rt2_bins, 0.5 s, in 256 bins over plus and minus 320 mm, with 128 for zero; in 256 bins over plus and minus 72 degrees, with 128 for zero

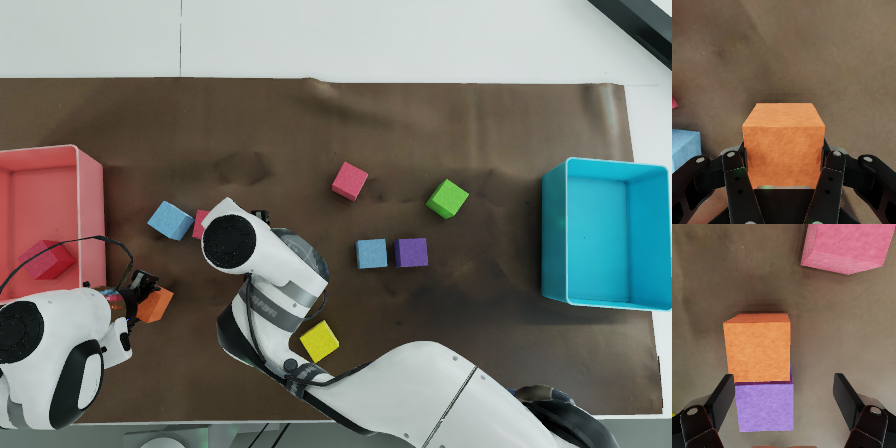R 511 142 90, 2 2 -100, 100 3 2, 87. L 400 386 93, 2 1 -100, -90 43 -2, 61. Camera 461 16 899, 13 -3 -99, 0 -100 3

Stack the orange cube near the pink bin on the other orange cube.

0 163 90 135 149 128 96 1 147 81 145 129 128 159 192
